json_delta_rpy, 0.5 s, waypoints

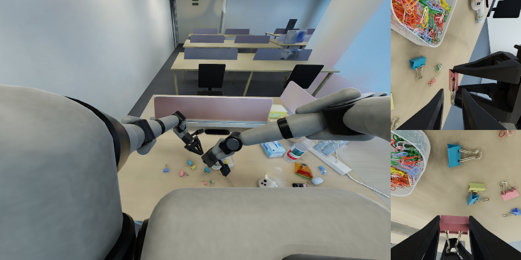R 402 -3 114, 30 28 -91, -70 72 0, 32. L 437 27 129, -52 -68 -52, -36 -37 85, 20. Base. Camera 63 60 689, 71 0 -71, 0 -100 0

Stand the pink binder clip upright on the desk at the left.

{"right": {"position": {"x": 0.0, "y": 0.0, "z": -0.1}, "grip": 0.30}, "left": {"position": {"x": -2.4, "y": -3.5, "z": -2.3}, "rotation": {"roll": -0.3, "pitch": 0.1, "yaw": 0.1}, "grip": 0.16}}
